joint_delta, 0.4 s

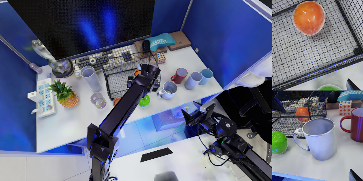R joints 24 2 1 -10 3 10, 225 -211 127, 91 35 -22, 32 -93 -18, 88. L joints -44 117 104 -46 -20 -16, 418 -3 142, 55 -8 -83, -32 -94 -12, 87. Camera 67 120 773, 44 -11 -89, -24 -97 0

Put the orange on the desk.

L581582563622612552501
